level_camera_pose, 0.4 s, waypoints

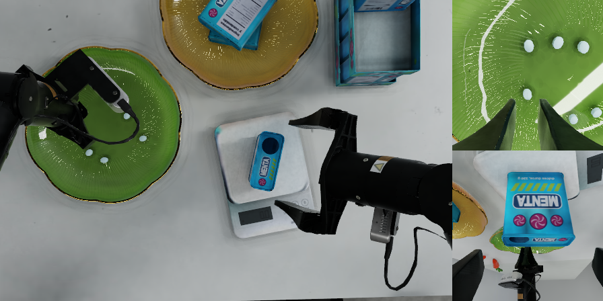R 74 645 -17, -63 76 12, -18 0 -98, 99. L -253 757 64, 3 100 1, 68 -1 -73, 19. Camera 805, -2 100 0, 100 2 0
R518661246437576512482500402099 L437689266503600501568499427019

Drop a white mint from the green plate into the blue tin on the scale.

R520659245437577511482499402100 L437689266503600501568499427020
